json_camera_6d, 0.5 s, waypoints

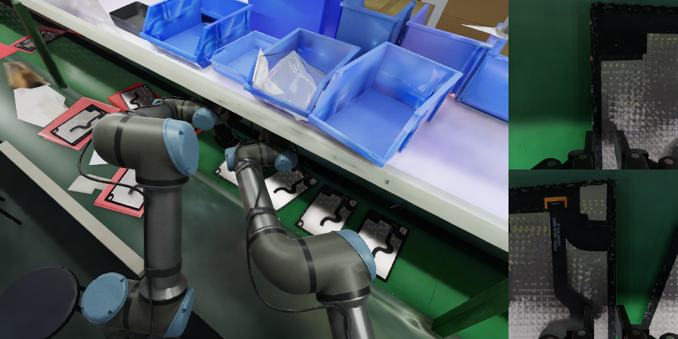R 15 -8 1209, -19 50 84, 79 59 -17, 21. L -101 -69 1258, 19 71 68, 80 30 -53, 20. Camera 975, 0 -62 -78
{"right": {"position": [0.015, -0.008, 1.209], "rotation": [0.581, -0.634, 0.511, 0.791, 0.588, -0.170], "gripper": 0.021}, "left": {"position": [-0.101, -0.069, 1.258], "rotation": [0.575, -0.643, 0.506, 0.796, 0.297, -0.527], "gripper": 0.020}}

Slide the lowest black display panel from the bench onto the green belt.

{"right": {"position": [0.015, -0.012, 1.217], "rotation": [0.594, -0.630, 0.500, 0.782, 0.599, -0.174], "gripper": 0.021}, "left": {"position": [-0.096, -0.073, 1.267], "rotation": [0.590, -0.629, 0.507, 0.787, 0.307, -0.535], "gripper": 0.021}}
